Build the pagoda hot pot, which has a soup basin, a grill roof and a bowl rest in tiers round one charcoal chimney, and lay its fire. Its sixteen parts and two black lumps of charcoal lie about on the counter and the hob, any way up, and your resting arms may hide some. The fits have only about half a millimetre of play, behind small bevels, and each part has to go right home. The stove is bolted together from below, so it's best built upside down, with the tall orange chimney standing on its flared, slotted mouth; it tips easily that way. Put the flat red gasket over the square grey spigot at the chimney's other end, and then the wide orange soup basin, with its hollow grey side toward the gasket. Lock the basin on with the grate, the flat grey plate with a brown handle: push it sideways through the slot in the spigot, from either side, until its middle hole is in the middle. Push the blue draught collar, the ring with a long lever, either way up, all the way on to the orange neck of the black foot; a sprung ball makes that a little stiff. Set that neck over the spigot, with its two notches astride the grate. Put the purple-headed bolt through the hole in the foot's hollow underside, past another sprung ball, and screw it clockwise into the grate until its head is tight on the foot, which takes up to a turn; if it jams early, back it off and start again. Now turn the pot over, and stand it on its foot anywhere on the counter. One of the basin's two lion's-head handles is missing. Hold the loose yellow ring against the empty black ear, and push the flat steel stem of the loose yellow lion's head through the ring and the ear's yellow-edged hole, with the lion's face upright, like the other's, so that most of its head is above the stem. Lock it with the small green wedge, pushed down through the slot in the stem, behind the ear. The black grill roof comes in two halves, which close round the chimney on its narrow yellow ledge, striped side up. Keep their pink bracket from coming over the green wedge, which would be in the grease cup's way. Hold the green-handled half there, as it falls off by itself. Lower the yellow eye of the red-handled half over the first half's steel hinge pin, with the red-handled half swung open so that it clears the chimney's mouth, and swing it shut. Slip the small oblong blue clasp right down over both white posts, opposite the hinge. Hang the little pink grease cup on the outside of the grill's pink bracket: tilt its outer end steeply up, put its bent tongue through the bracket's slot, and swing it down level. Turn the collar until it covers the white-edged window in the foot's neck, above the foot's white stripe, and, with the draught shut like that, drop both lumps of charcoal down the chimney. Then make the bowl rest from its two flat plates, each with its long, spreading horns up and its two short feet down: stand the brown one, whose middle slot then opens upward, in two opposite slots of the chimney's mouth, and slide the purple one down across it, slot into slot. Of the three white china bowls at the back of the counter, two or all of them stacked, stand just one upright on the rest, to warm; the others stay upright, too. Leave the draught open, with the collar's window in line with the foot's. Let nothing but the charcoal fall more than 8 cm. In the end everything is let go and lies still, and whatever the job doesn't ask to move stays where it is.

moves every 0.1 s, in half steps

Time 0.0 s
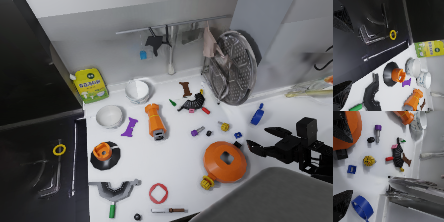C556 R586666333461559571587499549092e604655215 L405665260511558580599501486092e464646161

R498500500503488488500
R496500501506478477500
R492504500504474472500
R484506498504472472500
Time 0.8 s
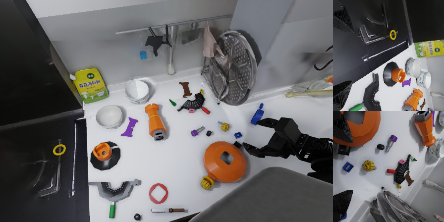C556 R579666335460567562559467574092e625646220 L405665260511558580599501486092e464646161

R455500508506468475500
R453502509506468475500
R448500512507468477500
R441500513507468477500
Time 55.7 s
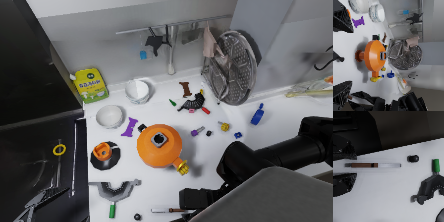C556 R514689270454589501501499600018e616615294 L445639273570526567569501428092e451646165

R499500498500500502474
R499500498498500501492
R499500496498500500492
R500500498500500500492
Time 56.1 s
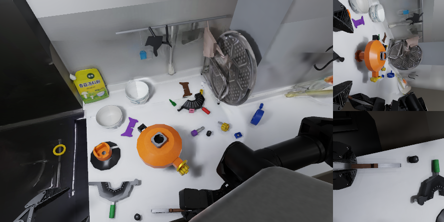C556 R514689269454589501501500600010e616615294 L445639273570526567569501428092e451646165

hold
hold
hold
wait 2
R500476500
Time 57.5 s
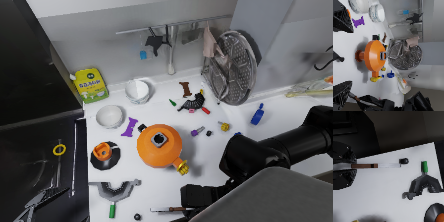C556 R514677269454589500501500600010e615609298 L445639273570526567569501428092e451646166

hold
L501504506e499504504
L502514525503504497500e493510521
L508528551506508493500e486520542
L521542577506512491500e481526563
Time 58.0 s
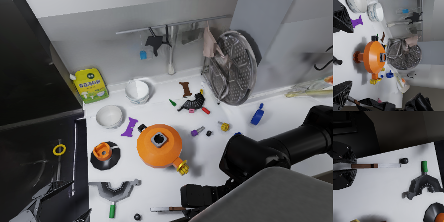C556 R514677269454589500501500600010e615609298 L446643280573523565566501425092e449648172

L538552593504516491500e475528578
L556564604501522494500e473526590
L572574603499526498500e471520596
L582578597495528503500e471514596
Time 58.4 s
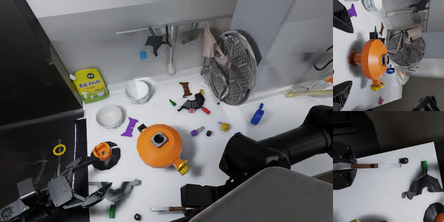C556 R514677269454589501501500600010e615609298 L457657300582522553555500416092e444653189

L585582584494528509500e472506592
L581578566493526511500e476500583
L569572547493524513500e480496567
L550558530495520513500e486494552
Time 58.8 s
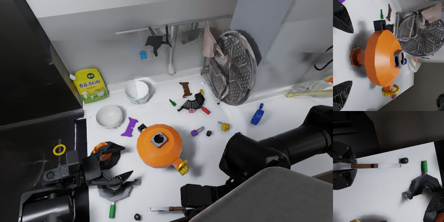C556 R514677269454589501501500600010e615609298 L471673312587531537539500408092e439653204

L529536517496512507500e491496531
L513514507e497498512
L501504502
hold
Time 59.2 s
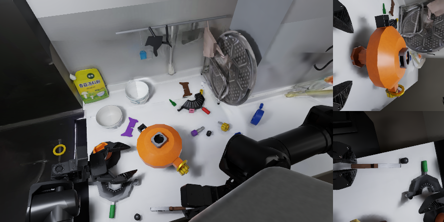C556 R514677269454589501501500600010e615608298 L474676313588533534536499407092e438653207

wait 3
R503456513
R506410528
R502390552
R503392558
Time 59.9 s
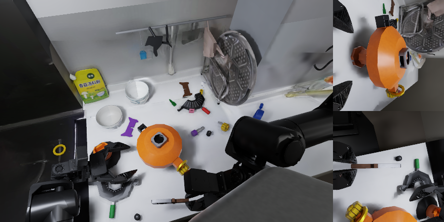C556 R516660274454589499500501600010e617597300 L474676313588533534536499407092e438653207

R504396563
R505398565
R508402572
R509404576
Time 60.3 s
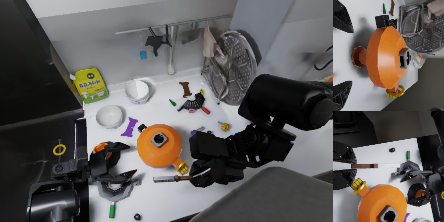C556 R519641287455589500500500600010e619584300 L474676313588533534536499407092e438653207

R509412582
R509416584e503454495
R506436578508494508492e510486494
R508452572515488514492
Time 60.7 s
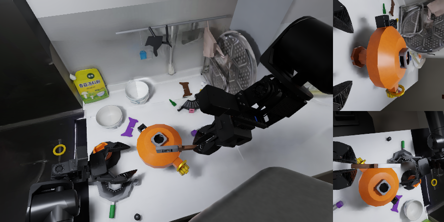C556 R521626304452588502497496600010e621579299 L474676313588533534536499407092e438653207

R507474541508490510492
R502482535511486515492
R504484544520478519492e574514450
R508488551526474522492e597504428
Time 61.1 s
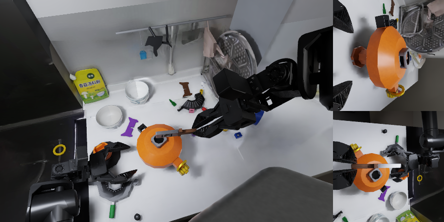C556 R521620314440580505487483598010e628586294 L474676313588533534536499407092e438653207

R521502550527474517492e588508424
R520518544523480516492
R513522542521482517492
R515528542521484517492
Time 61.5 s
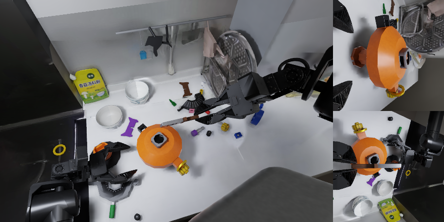C556 R523620324428569510475461589010e642588281 L474676313588533534536499407092e438653207

R512530544523486518492
R511538542523488518492
R509540539525488518492
R508546537525488518492
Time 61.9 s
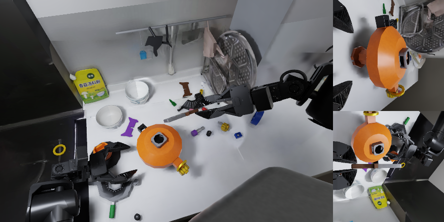C556 R524625333418555515473440575010e647591273 L474676313588533534536499407092e438653207

R506546536525490518492
R506550534525490518492
R505552532526490519492
R502556527527492517492
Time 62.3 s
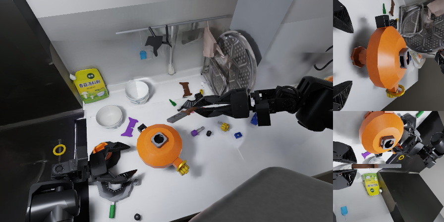C556 R524632341410539518477421557010e647597273 L474676313588533534536499407092e438653207

R500556525527494517492
R497554522527494517492
R495556519527496517492
R492552515529496517492
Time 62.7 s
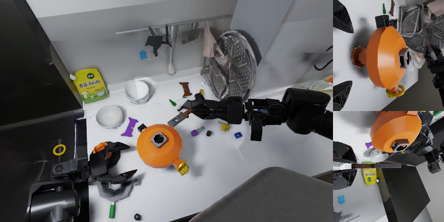C556 R524642346405523522486408536010e643604276 L474676313588533534536499407092e438653207

R494550509527496515492
R495534505517498508492
R493526503515500508492
R490520500518498510492
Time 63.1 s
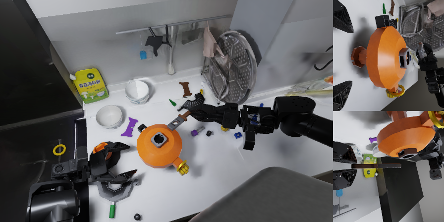C556 R523648348404512523493402520010e639610278 L474676313588533534536499407092e438653207

R490528498517498508492
R492518498511500505492
R492514498509500504492
R493510496511500507492e491524496
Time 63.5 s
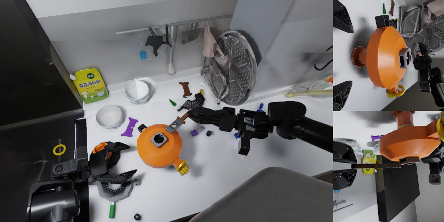C556 R521651348403506524496401510010e637613279 L474676313588533534536499407092e438653207

R493512496511500507492e491524496
R492512498511500507492
R492512498513500505492
R493508496509500504492
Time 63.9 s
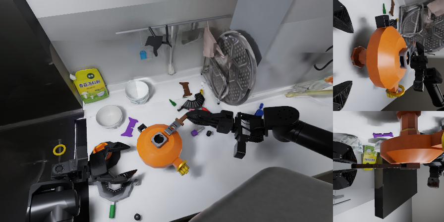C556 R520654348403501524499400500010e635617278 L474676313588533534536499407092e438653207

R497504497
hold
hold
R497500497
R497500495
R499500498
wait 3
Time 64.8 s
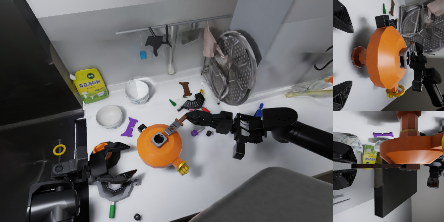C556 R520654348403500524500400500010e635617278 L474676313588533534536499407092e438653207

L512504503500500500474
L523508507500500500474
L531510509500500500478
L531508509500500500490
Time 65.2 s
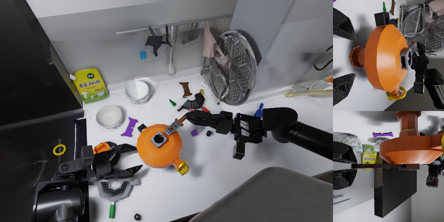C556 R520654348403500524500400500010e635617278 L477678315588534534536500407067e440653208

L529508509
L529508509
L527508508
L527508508
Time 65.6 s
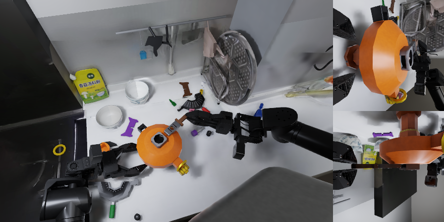C556 R520654348403500524500400500010e635617278 L483680317588534534536500407066e442654209

L526508510
L527508508
L527508508
L519506507
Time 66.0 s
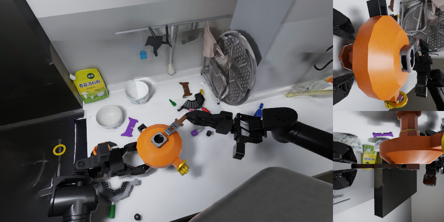C556 R520654348403500524500400500010e635617278 L487681318588534534536500407066e444655211

L517506506
L519506507
L521506507
L519504507
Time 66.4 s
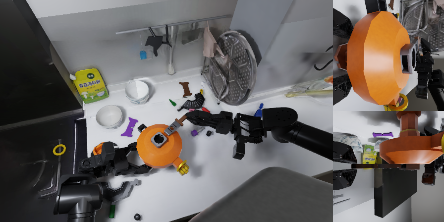C556 R520654348403500524500400500010e635617278 L490683320588534534536500407066e445656212

L515504506
L514502503e494498501
L512502503e492496500
L510504502
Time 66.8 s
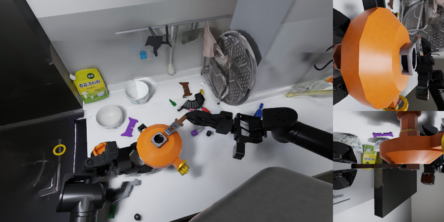C556 R520654348403500524500400500010e635617278 L493684321588534534536500407066e445655212

L512504503
L510504502
L510502502
L509502504
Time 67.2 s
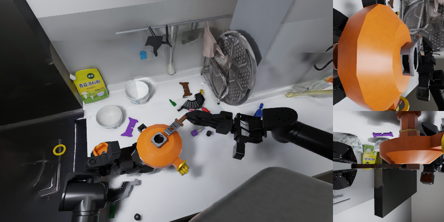C556 R520654348403500524500400500010e635617278 L494684321588534534536500407066e446656213

L509502504
L510502502
L510500502
L508500502e491496502
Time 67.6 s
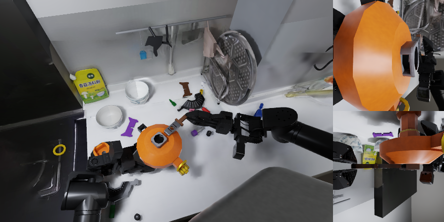C556 R520654348403500524500400500010e635617278 L496685322588534534536500407066e446656213

L507500504e491496502
L506504501
L508504502
L510502502
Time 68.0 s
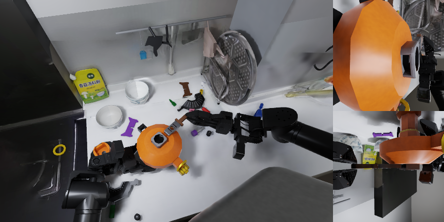C556 R520654348403500524500400500010e635617278 L497685322588534534536500407066e445655214

L510502502
L508500502
L504500501500500500460
L502498500500500500460
